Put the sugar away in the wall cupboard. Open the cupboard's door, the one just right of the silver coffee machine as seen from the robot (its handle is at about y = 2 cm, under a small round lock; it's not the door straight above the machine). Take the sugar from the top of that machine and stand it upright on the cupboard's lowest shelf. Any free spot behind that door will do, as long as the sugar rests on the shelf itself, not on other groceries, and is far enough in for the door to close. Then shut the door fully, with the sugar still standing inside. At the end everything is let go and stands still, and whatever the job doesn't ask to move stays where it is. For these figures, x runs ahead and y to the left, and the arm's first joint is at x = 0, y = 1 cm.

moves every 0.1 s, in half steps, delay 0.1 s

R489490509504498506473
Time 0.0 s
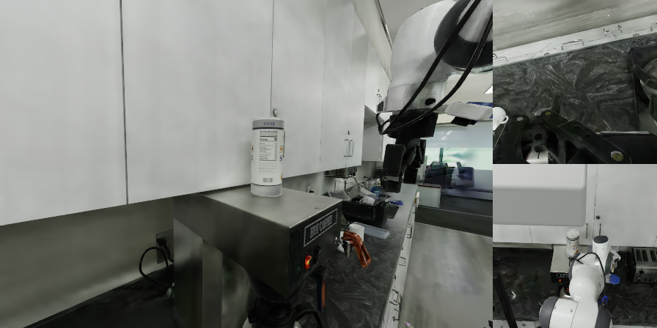C504 R588522349507599514415513448088e642420242

R475478519510494509473
R450456539519488521477
R429436553524484529486
R410416566530480537495
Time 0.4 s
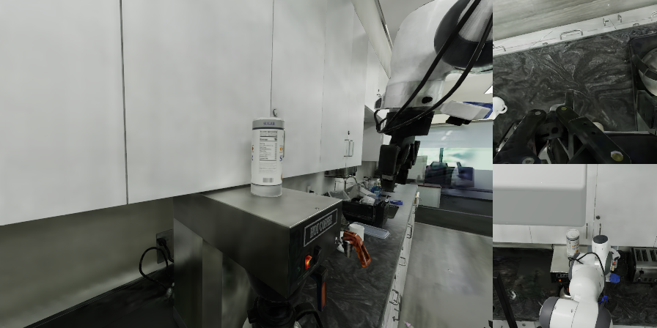C504 R582518354500598521416512447062e643420243

R402404571533476542500
R398398575534474545500
R398398576536474545500
R397398578536474545500
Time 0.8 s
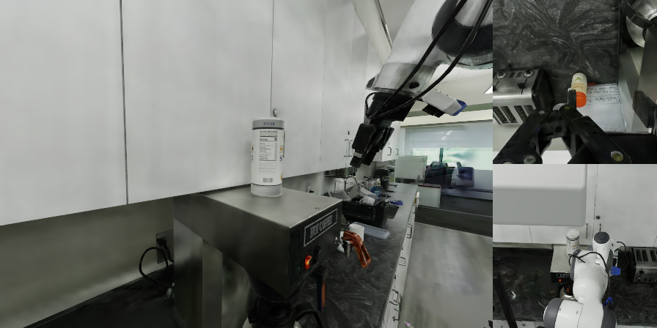C504 R567505365476590538421505439062e647420246

R395402580537474543500
R397408580535474541500
R398414583534474538500
R410426576529478533500
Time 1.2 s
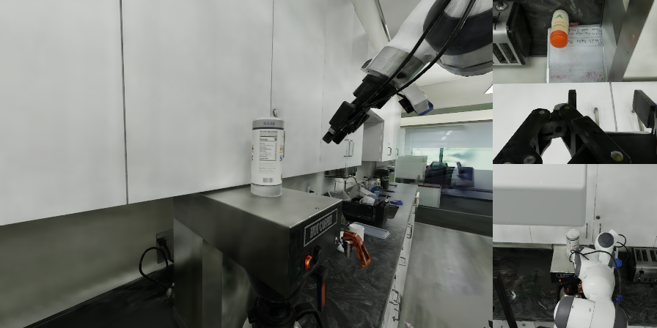C504 R552490375452573549429500430062e650419254

R421434571527482528500
R440450556521486519500
R454460546516490516500
R473474531512494508500
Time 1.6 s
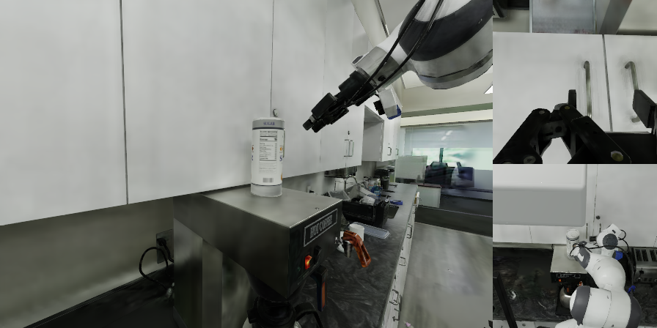C504 R543483382440561552434499425062e652417265

R487482521507496504500
R495488515506498502500
R498490512
R498490512
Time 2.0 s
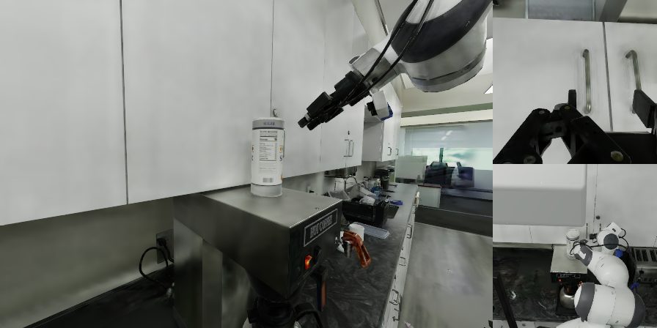C504 R541481384438558553435499424062e652417270

R496492511
R497494510
R498496508
R499498504
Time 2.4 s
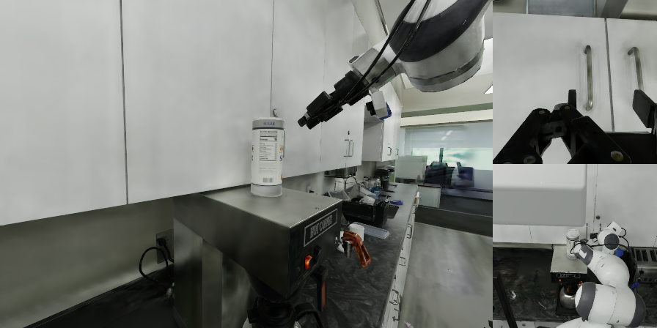C504 R541480385438557553435500424062e652417270

hold
hold
hold
hold
R490512512500500500478
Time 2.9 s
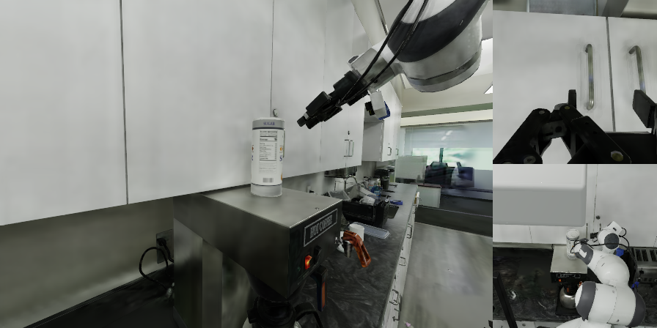C504 R541480385438557553435500424062e651417271

R480522523500500500478
R464538539500500500481
R454550551498500499490
R451552554501500498490
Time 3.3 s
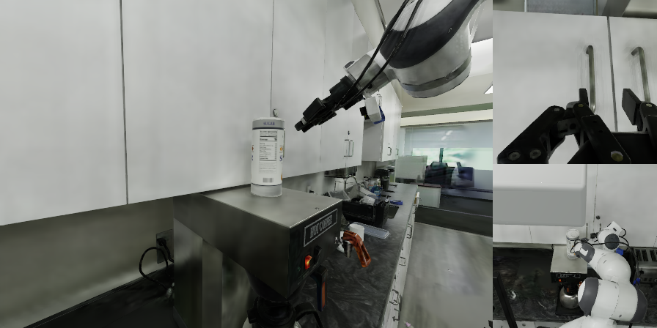C504 R537484389437557553436499424040e648417277

R451546554501500498491
R456536547501500498494
R462528540
R471520531
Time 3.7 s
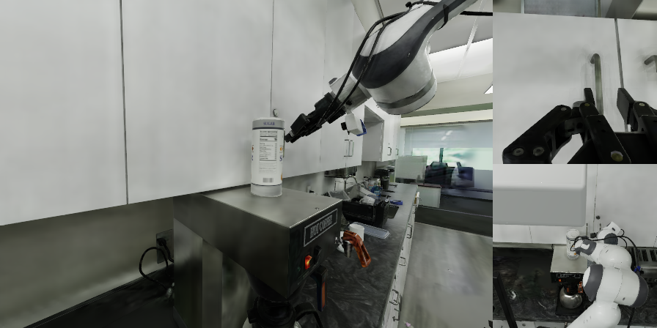C504 R531491395437557552436499423031e642417287

R478514522
R487508515500500500487
R493502508500500500487
R499500504500500500489
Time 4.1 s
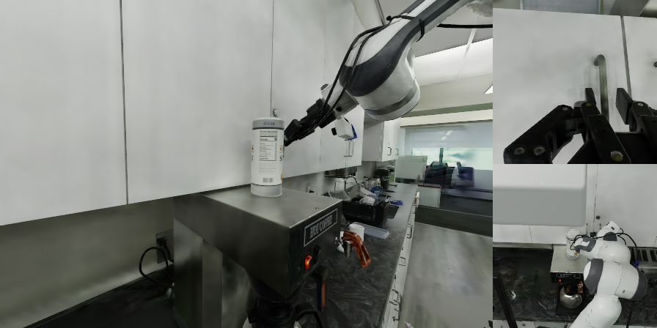C504 R528493398437558553436500423024e638417292

hold
hold
hold
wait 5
R499500497499500502482
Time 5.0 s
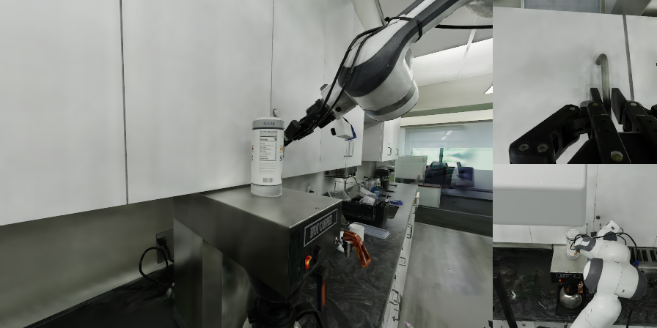C504 R528493399438558553436500423018e637417292

R499500497499500502482
R499498497499500502486
R500498500500500500492
R502498501500500500492
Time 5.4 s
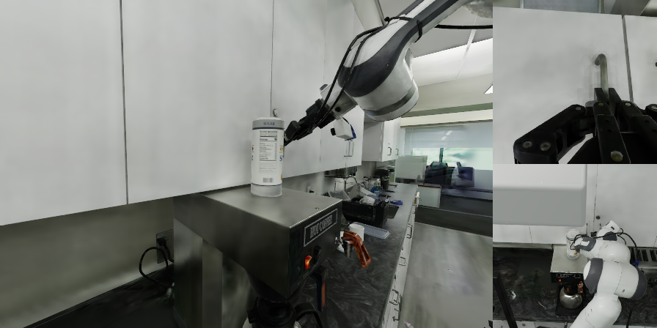C504 R528493398437558553436500423009e638417292

R502498501500500500492
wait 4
R513498492500498500491
R524498483500494500491
R550498463500488500491
R575498444499482502491
R607498427499474502492
R632498414497468501491
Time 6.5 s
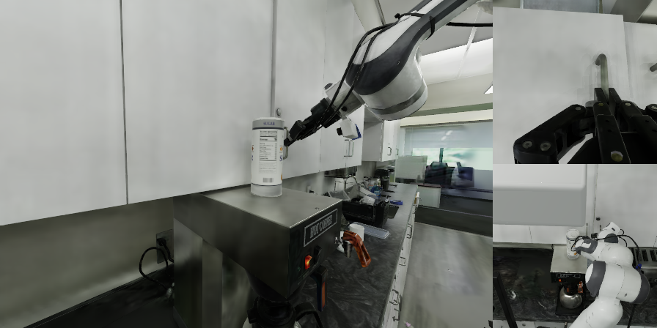C504 R531493395436558551439501421009e644418290

R654498413497464503491
R668498413499464504492
R677500425501466504491
R683500435501468504491
